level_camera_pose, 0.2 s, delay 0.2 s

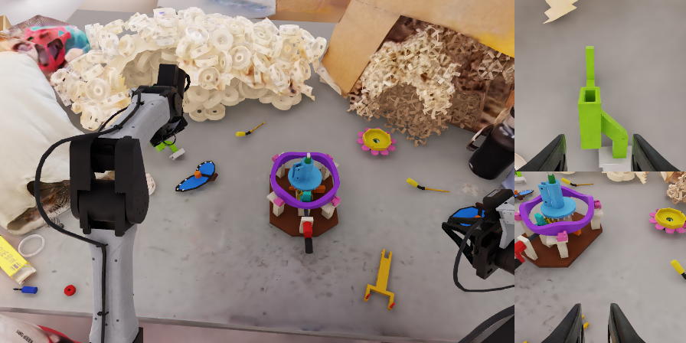R 357 556 318, -50 41 76, 84 0 55, 19. L -258 652 652, -38 80 46, 74 -3 67, 44. Camera 752, 0 78 62, 100 0 0
R589639329450541576584500555019 L435663413462580546574497567044

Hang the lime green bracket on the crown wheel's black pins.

L434664413459580544573500568045
